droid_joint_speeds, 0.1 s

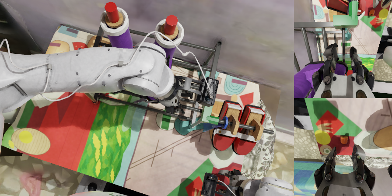R joints -141 32 90 -123 -50 -10 16, 204 -289 72, -1 25 -97, 100 5 1, 50. L joints 7 -67 -6 -93 15 -18 -61, 391 -62 250, 2 -47 -88, -100 -5 0, 35. Camera 221 -5 960, 21 7 -98, 30 -95 0

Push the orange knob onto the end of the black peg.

[-0.13, -0.16, 0.07, 0.06, -0.08, 0.03, -0.01, 0.58, 0.00, 0.00, 0.00, 0.00, 0.00, 0.00, 0.00, 0.71]
